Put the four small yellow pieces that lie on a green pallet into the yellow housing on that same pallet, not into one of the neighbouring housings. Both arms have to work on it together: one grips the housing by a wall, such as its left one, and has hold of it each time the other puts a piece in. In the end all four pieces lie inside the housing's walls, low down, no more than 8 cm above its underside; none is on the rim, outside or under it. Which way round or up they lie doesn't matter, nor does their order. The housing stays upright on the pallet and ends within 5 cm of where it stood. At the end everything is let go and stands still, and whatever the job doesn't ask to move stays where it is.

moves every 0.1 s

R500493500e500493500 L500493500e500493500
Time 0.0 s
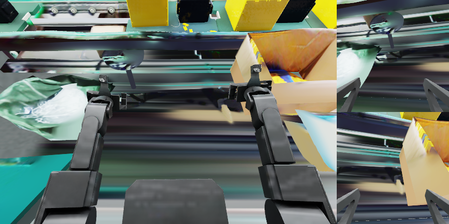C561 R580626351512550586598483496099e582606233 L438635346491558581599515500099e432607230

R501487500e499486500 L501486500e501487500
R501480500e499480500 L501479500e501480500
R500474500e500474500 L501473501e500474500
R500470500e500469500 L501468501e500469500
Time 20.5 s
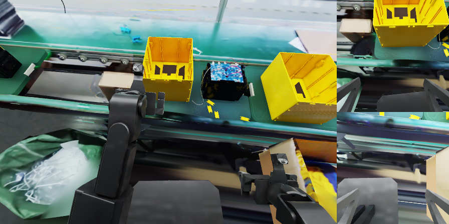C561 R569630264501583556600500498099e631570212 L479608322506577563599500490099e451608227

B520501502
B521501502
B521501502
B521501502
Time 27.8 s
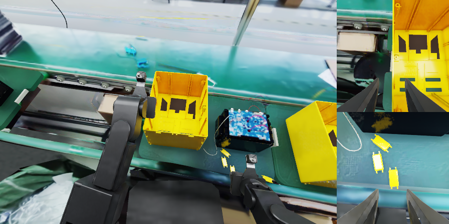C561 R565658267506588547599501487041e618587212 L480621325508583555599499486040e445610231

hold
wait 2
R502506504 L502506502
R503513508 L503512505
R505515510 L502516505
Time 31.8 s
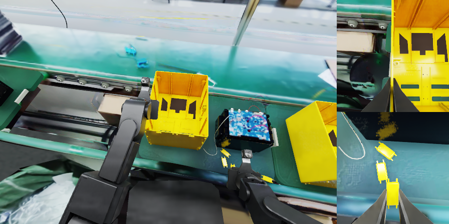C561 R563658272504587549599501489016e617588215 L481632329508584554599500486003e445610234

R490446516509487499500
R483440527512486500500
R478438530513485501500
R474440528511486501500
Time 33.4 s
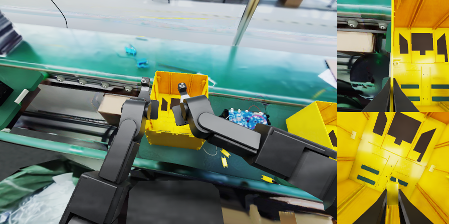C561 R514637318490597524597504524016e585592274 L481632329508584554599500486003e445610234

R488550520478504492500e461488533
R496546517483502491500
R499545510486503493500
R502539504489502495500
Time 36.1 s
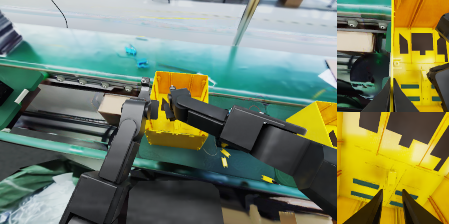C561 R510651325499600506598500519029e573587284 L481632329508584554599500486003e445610234

R516455490521497504500e543493493
R516453483524496506500e546493488
R519453483526494506500
R519453473525495508513
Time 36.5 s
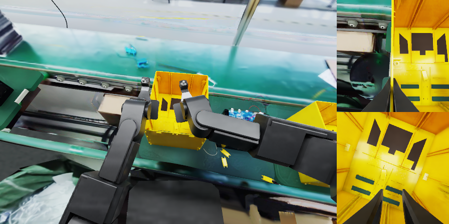C561 R518633322492591542598499521031e589586279 L481632329508584554599500486003e445610234

R520456464524496507513
R520460453521496507507
R522464446517496506500
R529482441510498504500
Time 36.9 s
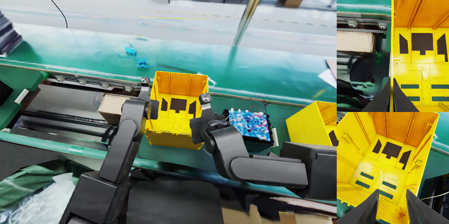C561 R527618305483572567597500524040e603588264 L481632329508584554599500486003e445610234

R534496442505500502500
R539516447500503500500e536501436
R540528453496504499500e534496433
R544541462493509498500
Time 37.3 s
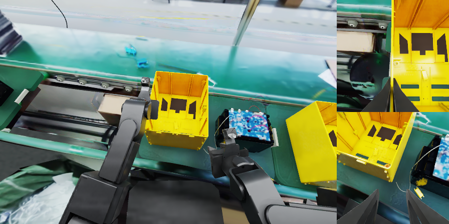C561 R540626284484572567598503520040e615588242 L481632329508584554599500486003e445610234

R543544473494509497500
R540545482495508496500
R541548482494508495500
R537543489496507495500
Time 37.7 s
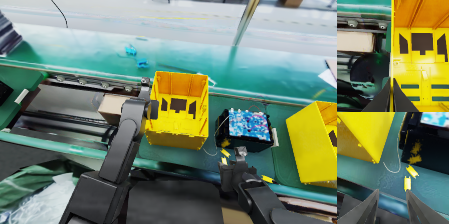C561 R551644275490577563599504510041e620586227 L481632329508584554599500486003e445610234

R532540493496506496500
R525533501498504496500
R518528506499503496500
R510520507499502498500
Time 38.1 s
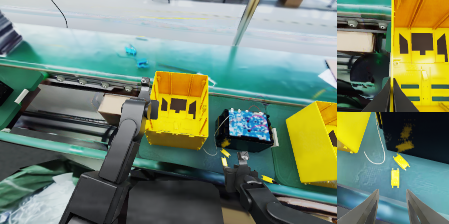C561 R559656275496580560600501506041e621585223 L481632329508584554599500486003e445610234

R503514508
R500506506
R501502506
R500499506
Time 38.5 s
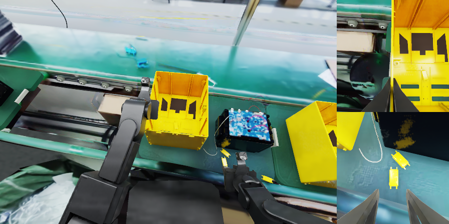C561 R559659275496580560600501506041e620586223 L481632329508584554599500486003e445610234

R500499506
R500498505
R500499505
R499499504
R499499502
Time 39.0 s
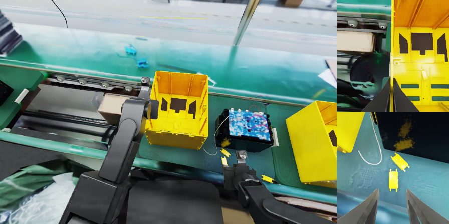C561 R559659276496580560600501505041e620587223 L481632329508584554599500486003e445610234

hold
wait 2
R501505505
R502510509
R503507509
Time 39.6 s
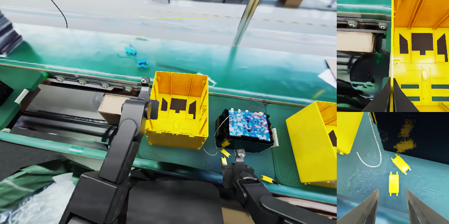C561 R559661278496580560600501505041e619587224 L481632329508584554599500486003e445610234

R502506508
R500507506
R500507507
R501506506
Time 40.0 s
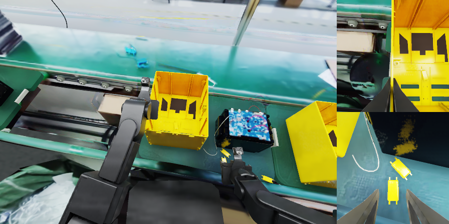C561 R559664280496580560600501505041e618588225 L481632329508584554599500486003e445610234

R501505505
R500505504
R500504502
R500504501
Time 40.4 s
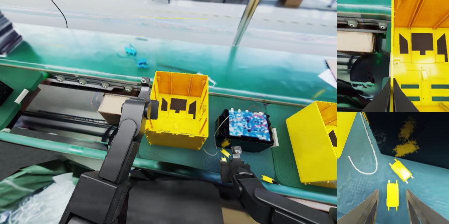C561 R559666282496580560600501505041e617589226 L481632329508584554599500486003e445610234

R500504500
R500502501500501500470
R500500501500501500470
R498499500500500501483
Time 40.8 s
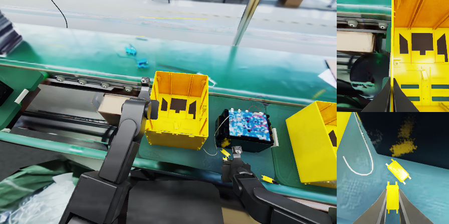C561 R560667282498579561600500504016e617589225 L481632329508584554599500486003e445610234

R496499499500499501495
R496500499500499501494
R496500499500499501494
R497499499500500500504
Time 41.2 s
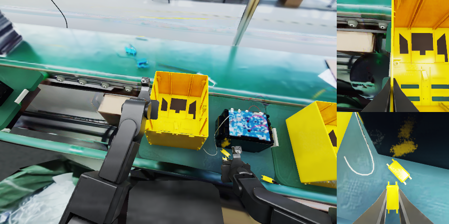C561 R560667282497579561600500504016e616590225 L481632329508584554599500486003e445610234

R497499499
R497499499
R497499500
R498499499
R498499500
R498499500
R498499499
R498499500
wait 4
R498492497
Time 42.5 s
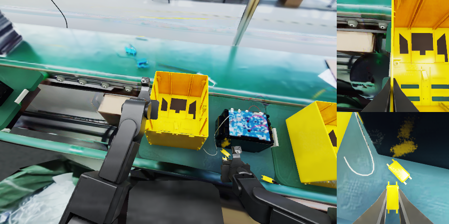C561 R560667282498579561600500503016e616590225 L481632329508584554599500486003e445610234

R498485494500499501500
R497470494501497501500
R500460492502495500500
R499448499505493499500
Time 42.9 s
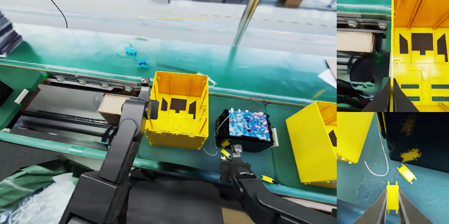C561 R556656281494578562600501507016e618588227 L481632329508584554599500486003e445610234

R497441505507492499500
R485434516507490502500
R484429525508490501500
R482431531508492501500
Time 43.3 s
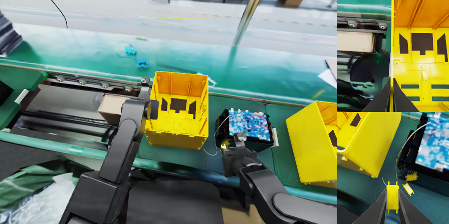C561 R549633288486573567598501519016e621584236 L481632329508584554599500486003e445610234

R478437529505493501500
R471450534502495501500
R462460537499497501500
R449480538495498500500
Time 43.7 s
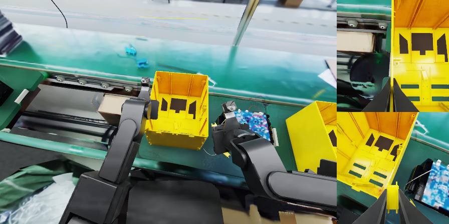C561 R536616301483575564597501525016e613584257 L481632329508584554599500486003e445610234

R447498538491499498500
R453520537486502495500
R459532536483503494500
R476545531478504492500
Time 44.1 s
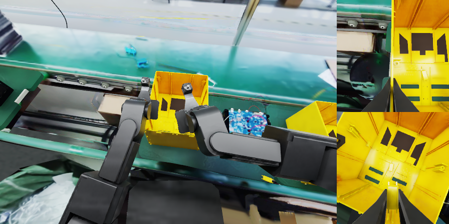C561 R513624312485589543596503527016e591588276 L481632329508584554599500486003e445610234

R492548530477505491500
R510553527477506490500
R517555523477506491500e484490517
R520552518480506492500e486491515
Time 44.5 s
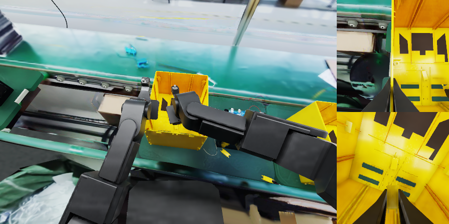C561 R511644320494599511597504524016e580587283 L481632329508584554599500486003e445610234

R522546520486505492500
R516541508488504495500
R514534506492504495500
R512524503494503497500
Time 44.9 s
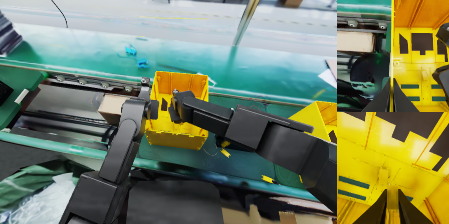C561 R514659324499600497597501523016e574586285 L481632329508584554599500486003e445610234

R510517502496503498500
R509509501498503498500e500496504
R508504500499502499500e502495503
R507500502
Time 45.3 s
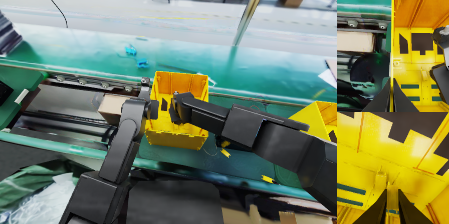C561 R514662324500600494598501521016e572586286 L481632329508584554599500486003e445610234

R508499502
R508500501
R508500501
R508500501
R506500501
R506500501
R506500501
R505500500
R503499500
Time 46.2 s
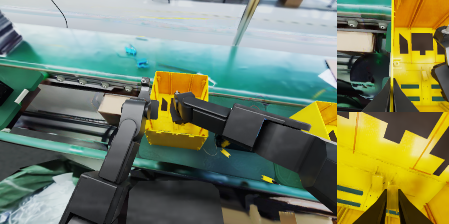C561 R516662324500600495598501521016e573586286 L481632329508584554599500486003e445610234

hold
hold
hold
R500499500500501500514
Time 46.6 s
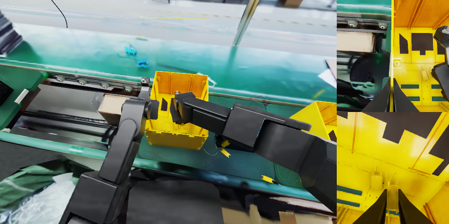C561 R516662324501600495598501520018e573586286 L481632329508584554599500486003e445610234

R500499500500500500514
R500499500500500500509
hold
hold
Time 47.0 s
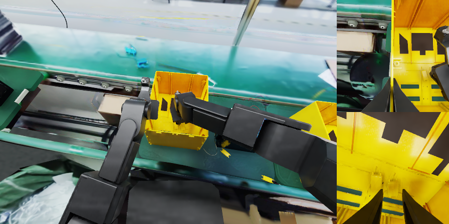C561 R516662324501600495598500520029e573585286 L481632329508584554599500486003e445610234

hold
R499492499
R499485499502500501500
R497473499507499502500
R496464498510499502500
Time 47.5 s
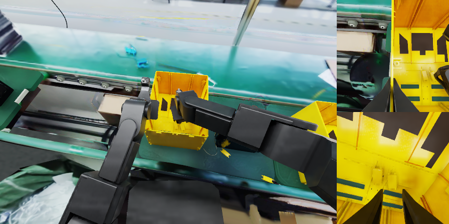C561 R517656323500600499598500518029e577585286 L481632329508584554599500486003e445610234

R490453493516497504500
R486444490521496505500
R486442481524494508500e521491500
R489444477526494508500e519492499
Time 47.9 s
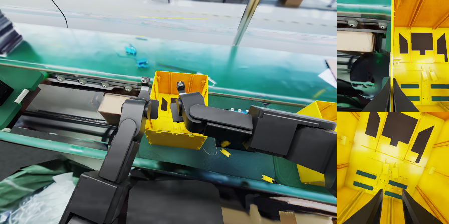C561 R515635320495595531598499519029e585583285 L481632329508584554599500486003e445610234

R503449474525494506537
R510457471521494507537
R530469465517496506522
R543478459514497505500e553506452
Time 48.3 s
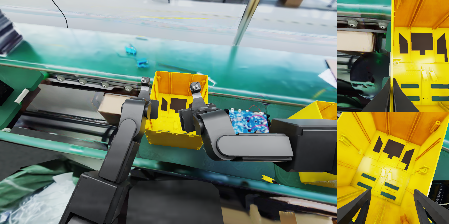C561 R524619312487579560597499524064e598581278 L481632329508584554599500486003e445610234

R552490456508499503500e558505438
R554499456503502503500
R554504462500504502500
R555511461495505501500
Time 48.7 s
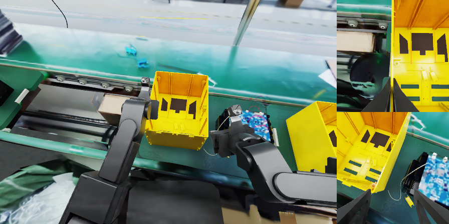C561 R546620295486575564598500521064e620579254 L481632329508584554599500486003e445610234

R554517463492508499500
R554520465489510498500
R550523468487511499500e526477455
R553525469486513498500e522475458
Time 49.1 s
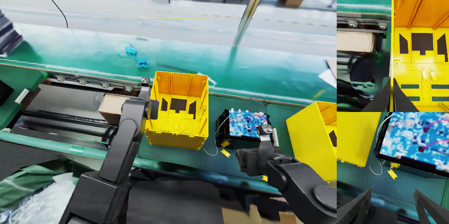C561 R566629280494586550600503507064e633569236 L481632329508584554599500486003e445610234

R554529470485515498500
R556531472485515498500
R555531475486515498500
R553531476486514497500
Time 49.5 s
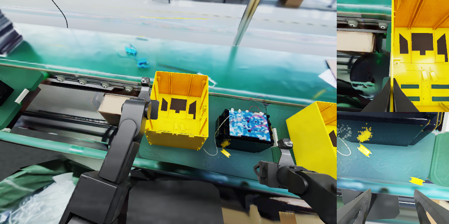C561 R584641268500595530599504487064e639560225 L481632329508584554599500486003e445610234

R544530481488512498500
R539529483491511498500
R530528489494508498500
R522527492495505498500
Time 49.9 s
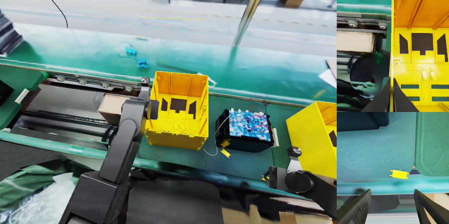C561 R597652263503598518597502476064e641558221 L481632329508584554599500486003e445610234

R512522497497503499500
R504517499
R496511501
R494506500
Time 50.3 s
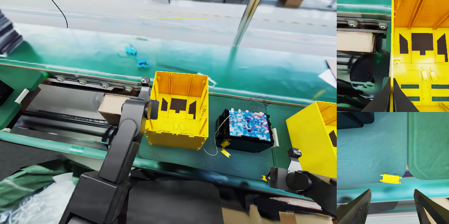C561 R600656263505598517597500474064e640559221 L481632329508584554599500486003e445610234

R495504499
R495504499
R495504499
R495504499
R495502499
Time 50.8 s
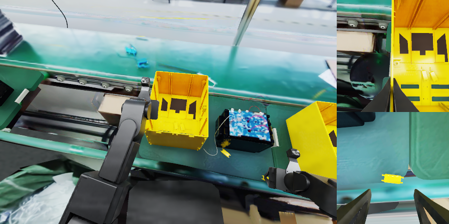C561 R599657262504599516596501473064e639560221 L481632329508584554599500486003e445610234

R498500500
hold
hold
R501508501500503500500
R502514502500505500500
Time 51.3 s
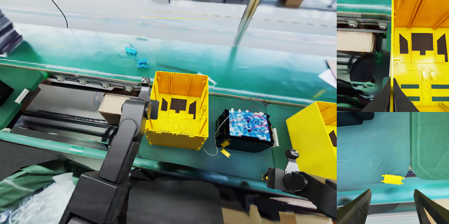C561 R599659262504599516596500472064e639561220 L481632329508584554599500486003e445610234

R501512502500504500500
R502509503
R503508505
R502508503
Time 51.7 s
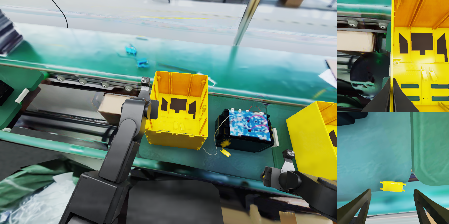C561 R599664263505599516595500469064e637565220 L481632329508584554599500486003e445610234

R501507502
R502507501
R501506501
R501504501
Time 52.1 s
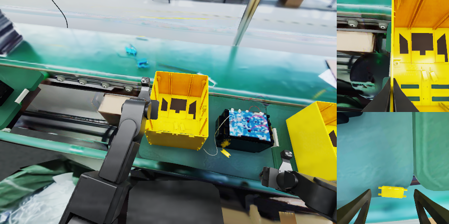C561 R599667264505599516595500469064e636567220 L481632329508584554599500486003e445610234

R500504501
R501504501
R500502500500500500462
R500500500500500500462
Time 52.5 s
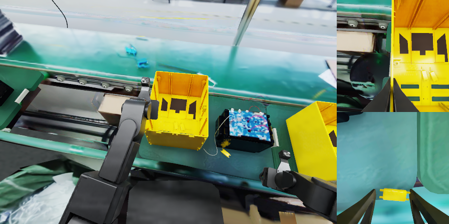C561 R599668264504599516595501469041e635568220 L481632329508584554599500486003e445610234

R502500500500501500477
R501497499500500500494
R501497499500500500494
R501497499500500500494
R501497499500500500504
R501497499
R501498499
R502497499
R502498500
R502498499
R501498499
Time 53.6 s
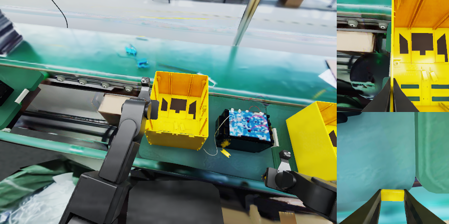C561 R599668264505599517595501469033e635568220 L481632329508584554599500486003e445610234

hold
hold
hold
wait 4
R500492499
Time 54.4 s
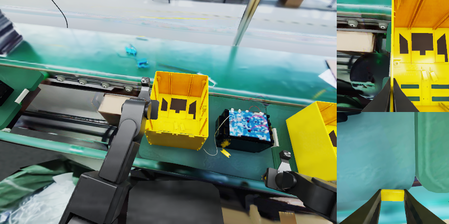C561 R599667264505599516595500469033e636567220 L481632329508584554599500486003e445610234

R499485499501499500500
R494474501504496500500
R490466502505494499500
R478457507510489498500
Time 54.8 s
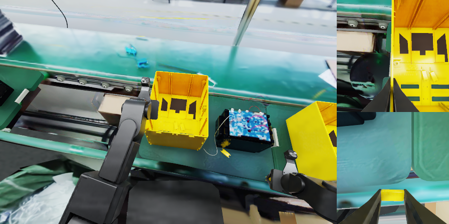C561 R598657264507597522597499475033e638562220 L481632329508584554599500486003e445610234

R469451512515485498500
R455450511515483501500
R451451515516482501500
R446454524516484503500
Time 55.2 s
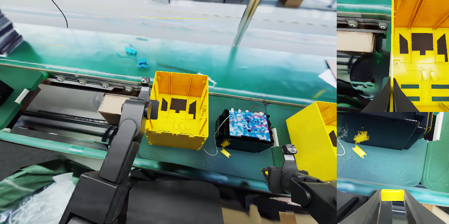C561 R584638269503590544600498498033e639561223 L481632329508584554599500486003e445610234

R446456531516486503500
R444461535514488504500
R437467534511490506500
R438468538511492505500
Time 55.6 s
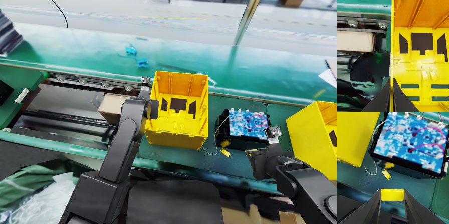C561 R565623283495581559599497513033e633569235 L481632329508584554599500486003e445610234

R439470537509492505500
R439472539507493505500
R440474541506494504500
R439481545504495503500e449527550
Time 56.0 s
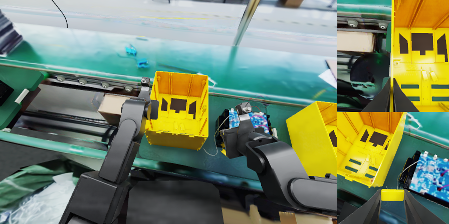C561 R543613297485577562597500522033e619580255 L481632329508584554599500486003e445610234

R442490546501497501500e446522548
R447503550497500499500
R450511554495500498500
R459528551489502497500
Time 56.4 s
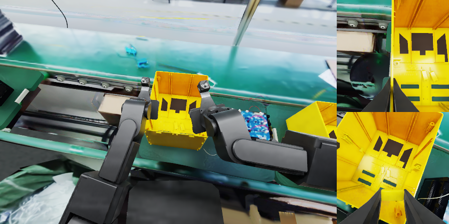C561 R523617313484583554597502526033e600586271 L481632329508584554599500486003e445610234

R467539547486503495500
R476547545485504494500
R480551542484504495500
R488552536485504495500
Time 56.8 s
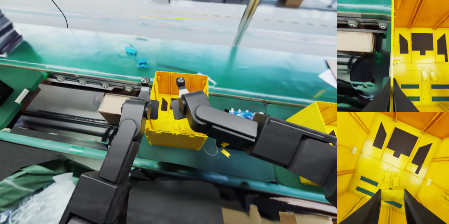C561 R513637326490594532597502525033e585588279 L481632329508584554599500486003e445610234

R492551531486505494500
R496546524488504495500
R495541518490503496500
R497533513492503497500
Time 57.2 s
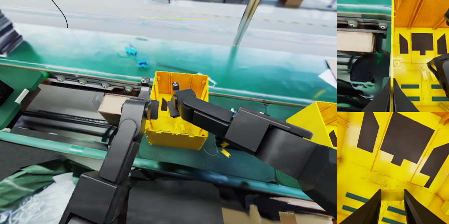C561 R512656333495598517598501522033e574588283 L481632329508584554599500486003e445610234

R497526511494502498500
R496515509497502499500
R495509507
R492502505
